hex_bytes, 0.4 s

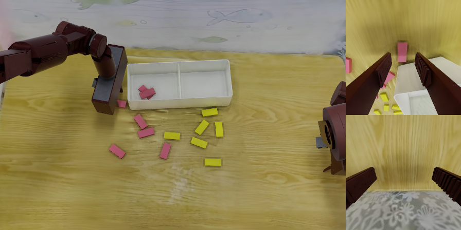R 408 1063 293, -1 100 0, 5 0 100, 92. L -160 1095 464, 1 100 1, 20 -1 98, 38. Camera 1143, 0 94 35, 100 0 0

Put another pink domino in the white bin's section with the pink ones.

8008008008008008000008027E388F81481384D966
